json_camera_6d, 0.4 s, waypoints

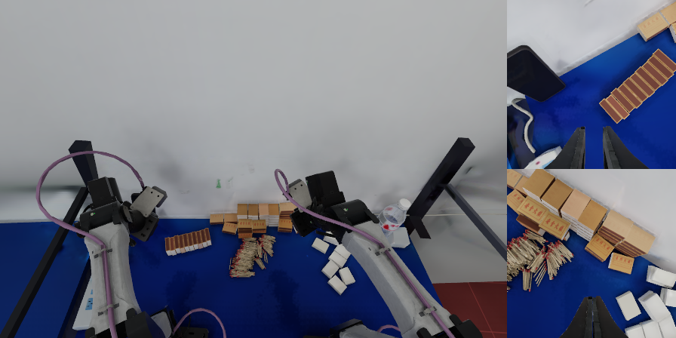R 130 134 741, -23 16 96, 85 -45 28, 0. L -292 143 737, 8 14 99, 88 45 -13, 12. Camera 865, 2 -67 -74
{"right": {"position": [0.130, 0.134, 0.741], "rotation": [-0.479, -0.877, 0.035, 0.847, -0.452, 0.281], "gripper": 0.000}, "left": {"position": [-0.292, 0.143, 0.737], "rotation": [0.459, -0.884, 0.085, 0.884, 0.447, -0.135], "gripper": 0.012}}

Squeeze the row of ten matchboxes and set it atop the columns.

{"right": {"position": [0.011, 0.147, 0.797], "rotation": [-0.756, -0.606, -0.246, 0.514, -0.783, 0.350], "gripper": 0.000}, "left": {"position": [-0.308, 0.182, 0.778], "rotation": [0.742, -0.658, -0.130, 0.638, 0.752, -0.162], "gripper": 0.012}}
